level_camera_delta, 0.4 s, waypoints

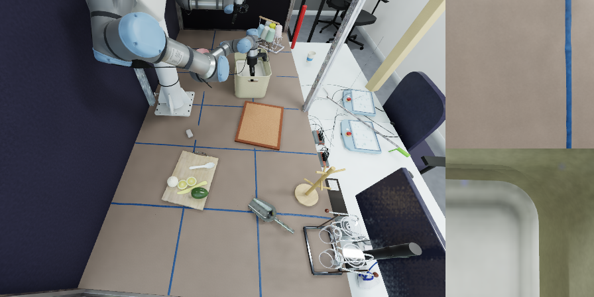R 218 894 1225, 10 97 -21, -1 -21 -98, 11. L 91 829 1960, -22 98 2, -13 -1 -99, 87. Camera 1037, 0 83 56, 100 0 0

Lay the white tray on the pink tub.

R500507499497500501489
